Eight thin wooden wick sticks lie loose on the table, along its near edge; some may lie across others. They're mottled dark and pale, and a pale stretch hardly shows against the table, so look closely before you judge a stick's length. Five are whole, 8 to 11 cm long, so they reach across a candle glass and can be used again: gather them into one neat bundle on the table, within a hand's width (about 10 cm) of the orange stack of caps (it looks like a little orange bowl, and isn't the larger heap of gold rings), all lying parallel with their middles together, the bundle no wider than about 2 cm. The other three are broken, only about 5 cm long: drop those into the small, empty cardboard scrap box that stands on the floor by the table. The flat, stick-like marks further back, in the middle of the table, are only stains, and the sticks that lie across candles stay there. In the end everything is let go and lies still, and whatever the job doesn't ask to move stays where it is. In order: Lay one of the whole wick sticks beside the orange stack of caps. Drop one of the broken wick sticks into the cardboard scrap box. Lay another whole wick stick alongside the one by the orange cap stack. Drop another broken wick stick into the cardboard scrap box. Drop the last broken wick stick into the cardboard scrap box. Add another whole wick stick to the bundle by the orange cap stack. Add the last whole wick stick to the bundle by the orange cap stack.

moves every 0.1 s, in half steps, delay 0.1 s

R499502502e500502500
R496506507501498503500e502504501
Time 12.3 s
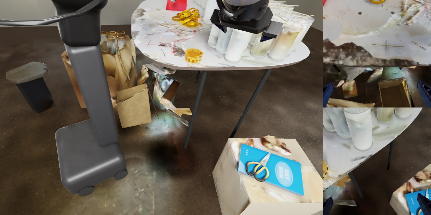C544 R562547380545559568583500445104e466494337 L427550571580560509510500401103e329507517

R493512514503498504500e503508499
R490516524503498506500e504512500
R485522533505496507500e507518499
R482526543506492510500e511522501
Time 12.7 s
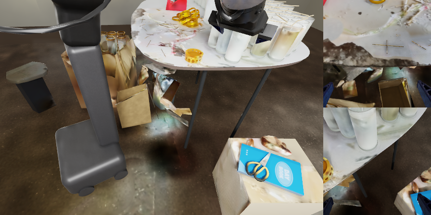C544 R560550384542559569584504446104e466496337 L427550571580560509510500401103e329507517

R476532551507492513500e513524500
R473532560507490513500e515526501
R469532568509488514500e519530503
R466534575508486515500e522532505
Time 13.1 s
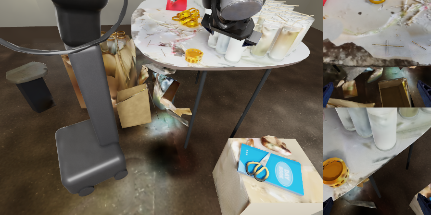C544 R555556394532558574586514452104e469500337 L427550571580560509510500401103e329507517

R460534581505484516500e525534508
R456532590505482516500e528534510
R451528594506480514500e531534514
R445528598503476515500e536532517
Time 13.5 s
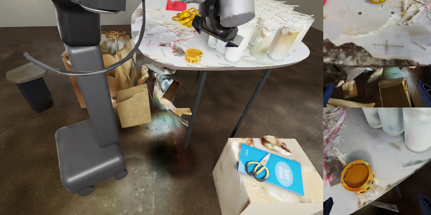C544 R548563411517558579589525462104e474507339 L427550571580560509510500401103e329507517

R439526599501474516500e541530521
R436520597500474513500e542528524
R432518596498472512500e543524527
R427516593494470511500e547520531
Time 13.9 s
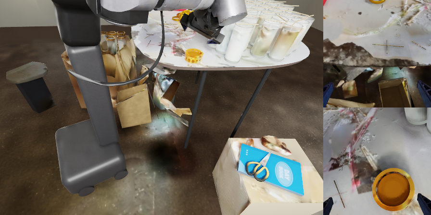C544 R535568430497559581591535478104e482513343 L427550571580560509510500401103e329507517

R426514586491470509500e548514534
R424512578490470506500e549510537
R424512569487470502500e548504538
R425512558484470501500e549498541
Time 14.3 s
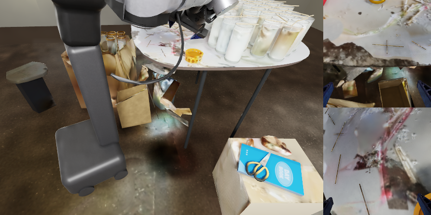C544 R521571446478564574592540493104e492515351 L427550571580560509510500401103e329507517

R428510548483470498500e547492545
R435510538482470495500e544486545
R441512526480472492500e542480544
R449514516479474489500e538476544
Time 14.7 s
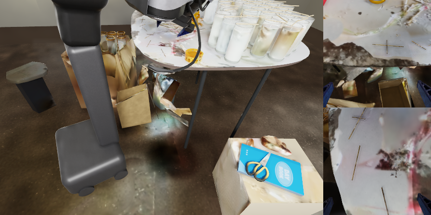C544 R507574455466573559592538507104e501513359 L427550571580560509510500401103e329507517

R455512508478476486500e534472543
R466512500477480484500e530466543
R474512493478482482500e526462541
R484512487478482482500e523462539
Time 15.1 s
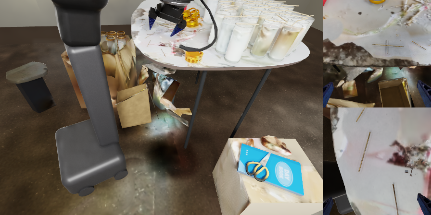C544 R500577456467585541594530515104e508507368 L427550571580560509510500401103e329507517

R490508484479484480500e517462536
R499506481482488479500e513460532
R504504479482490479500e510460528
R512502477483492480500e507460526
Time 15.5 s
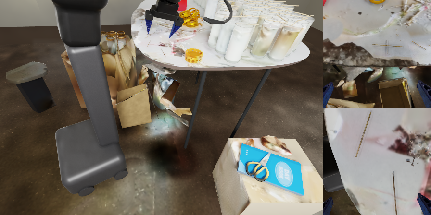C544 R499578453476594525596519520104e511499375 L427550571580560509510500401103e329507517

R514500478485492481500e504462522
R516500477485494481500e503466520
R515498481489496483500e501468519
R514496482490496484500e500472513
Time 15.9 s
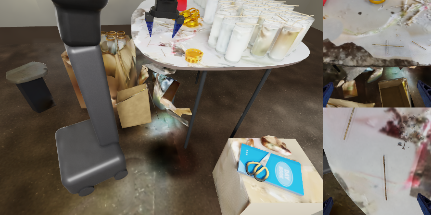C544 R502578448488598515597508522104e512492379 L427550571580560509510500401103e329507517

R515496485491498486500e499476511
R513496489494498490500e498482508
R509496491497498494500e497486505
R505498494e499492502
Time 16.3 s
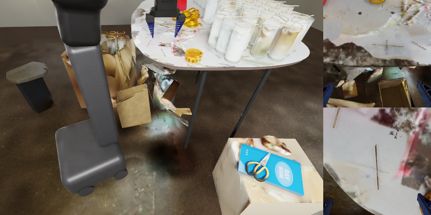C544 R504578446496599510597501523104e512488381 L427550571580560509510500401103e329507517

R504500497e499498502
hold
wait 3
L503502499e501502503
L509508496496502498500e503510508
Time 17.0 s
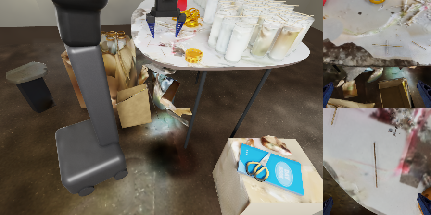C544 R505577445497600509597501524104e512487381 L427550571579560509510501401103e329507517

L520516488490504497500e506522519
L530524482484504496500e510532528
L540528476480506494500e515538537
L550534469478510495500e522546545
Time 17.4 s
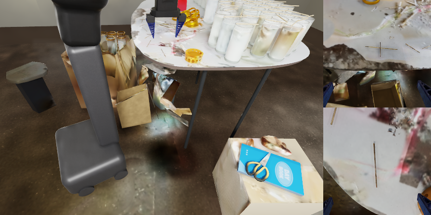C544 R505577445497600509597501524104e512487381 L432553569581559502508493401103e330512521

L558538462477512497500e529550553
L564540454476514499500e536552557
L568542447474518502500e545552562
L571542442475520505500e555548567
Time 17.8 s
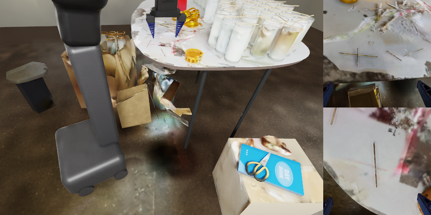C544 R505577445497600509597501524104e512487381 L443561560581557485499476403103e336522532

L570540439478522509500e563542569
L566542438481522515500e571536568
L561540439485522519500e578528567
L555540443491524522500e581516565
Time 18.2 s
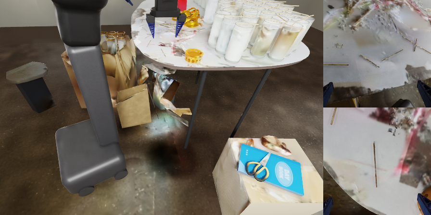C544 R505577445497600509597501524104e512487381 L457570548572560465488461409103e349529545

L545538452497522523500e583506561
L536538465502518526500e581496556
L530536477508516529500e581486551
L521534495514512530500e582476547
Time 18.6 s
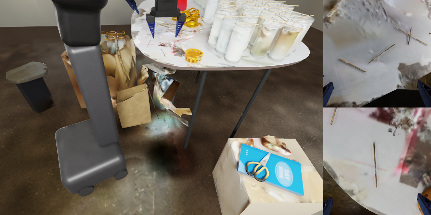C544 R505577445497600509597501524104e512487381 L465579539554571455483457411103e366530557

L514530512520508531500e575468539
L510524528523504530500e568462533
L507516542525498526500e560456527
L504508554528494524500e550454521
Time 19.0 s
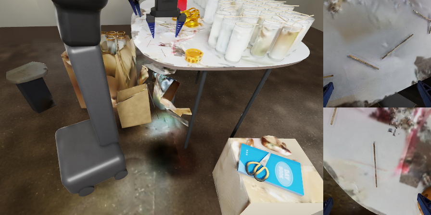C544 R505577445497600509597501524104e512487381 L468585543536586464488466407103e381524565

L500502561529492522500e544454516
L498496564527490518500e536456512
L497490566526490516500e528458508
L496486563525488513500e522462505
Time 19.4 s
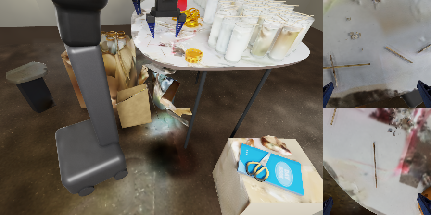C544 R505577445497600509597501524104e512487381 L468585555524596484497484401103e389515568

L496484556522488509500e516468504
L494486546517490507500e510474503
L495488536512492504500e506482501
L497492523507496504500e504488500
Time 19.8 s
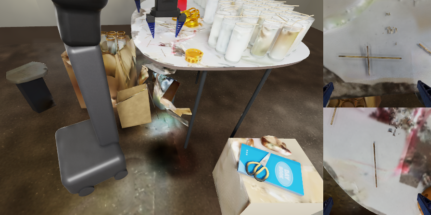C544 R505577445497600509597501524104e512487381 L467582565518598499505498400103e392509569

L499498511e504494500
hold
hold
hold
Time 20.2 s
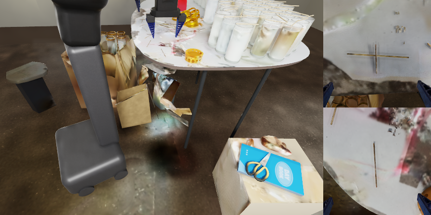C544 R505577445497600509597501524104e512487381 L467582567517599501506500400103e393508569

hold
R498520504499498497460 L502514501500498500460
R497540505499498497460 L504528500500498500460
R489562503497496501460 L504546497498498499460
R491574504497496501460 L504554497498498499460
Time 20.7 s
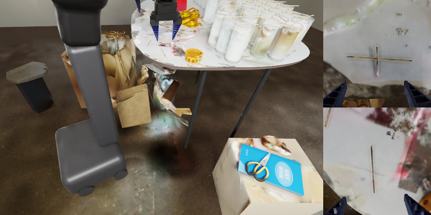C544 R506583446499600509597498525066e513489383 L467585568518598502507501400065e394510569

R492564503499498502460 L499550497499498502460
R492548498499500502471 L500540496500500500472
R496530498499500502487 L501526498500500500488
R495520497 L499518497
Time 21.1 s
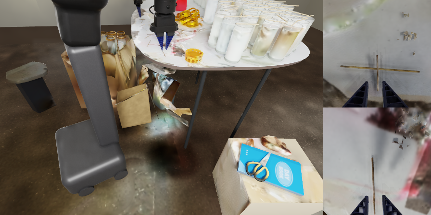C544 R505593447499600509596499526018e515495387 L468594568518598502507501400018e394514569

R498512499 L501512498
R496510498 L501510498
R496506500 L499506497
R496504500
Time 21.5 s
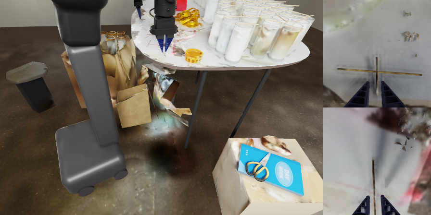C544 R505596447499600509596499527016e515496387 L468596568517598502508501400016e395515569

R496502500
R496502498
R496502498
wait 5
R500504500 L500502500
R500506500 L500506500
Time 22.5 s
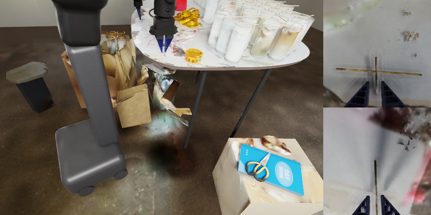C544 R504596447498600508596499527016e516497387 L468596567517598502508500400016e394515569

R500506500 L500506500
R502506501 L500506500
R502506501 L501506503
R500500500 L500500500
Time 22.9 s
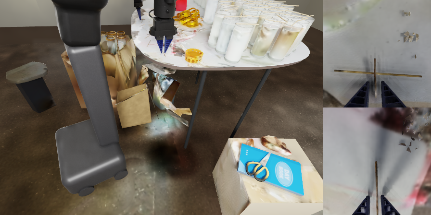C544 R504597447498600508596499527016e516497388 L468597567518598502507500400016e395516569

L500500500
R500498500
R500496500
hold
R503498499 L500502500
R503500499 L500504500
L499504502
L497504501
L497504501
L497504501
L497504501
L497504501
L497504501
L497504501
R500502500 L497504501
L497504501
R500504500 L497504501
R500504500 L497504501
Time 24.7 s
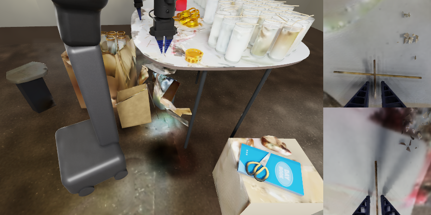C544 R504597447498600509596499527016e516497387 L468597567518598502507500400016e395516569

R500504500 L497504501
R500504500 L497504501
R500504500 L497504501
R500504500 L497504501
R500504500 L497504501
R500504500 L497504501
R500504500 L497504501
R500504500 L497504501
R500504500500500500485 L497504501500500500484
R500504500500500500485 L497504501500500500484
R500504500500500500494 L496504503500500500495
R501504498 L496504503
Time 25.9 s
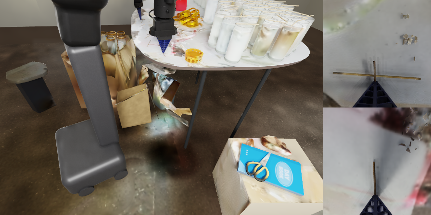C544 R504597447498600509596499527001e516497387 L469597567518598502507500400001e395516569

R501504498 L495504502
R501504498 L495504502
R501490498 L496492500
R503478499 L496478498
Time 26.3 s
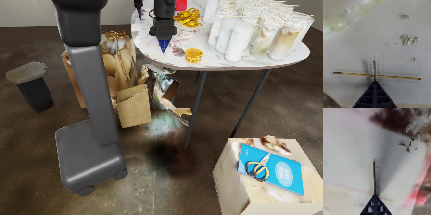C544 R504597447498600509596499527001e516497387 L468597567518598501507500400001e395515569

R513462505 L501464489
R522456509 L505456482
R518472509 L503472486
R506490505 L502488496
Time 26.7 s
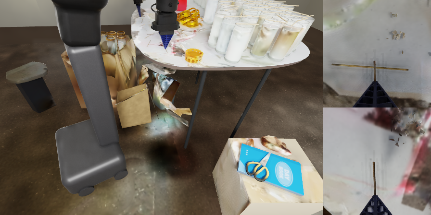C544 R507591447498600509596500527001e515494386 L468591564518598501508500400001e394513569

hold
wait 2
R520500488500512500500 L475494487502486501500
R539502473499524502500 L452488471499472502500
R550510465499530502500 L432486453499464502500
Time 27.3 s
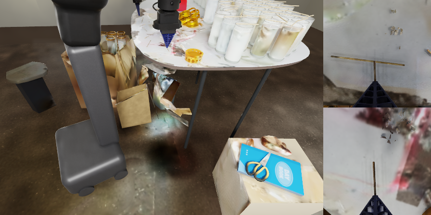C544 R510590446499600509598499522001e514493385 L465589562517598503516500401001e392510569

R547518466499528502500 L422486446500456500500
R529528475499516502500 L416506441499454502500
R515534485500506500500 L418522441499456502500
R504526493 L433552452499456502500
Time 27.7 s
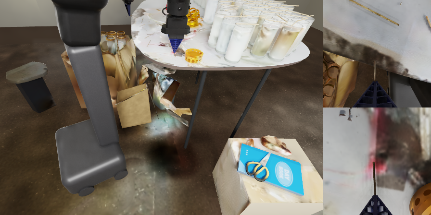C544 R517594441499600509600500507001e513494380 L450589552515598508548500412001e383503568

R500514496 L449574464498458504500
R500508500 L466576474496464503500
R500510500 L481566485498470504500
R498508499 L490536493499484502500
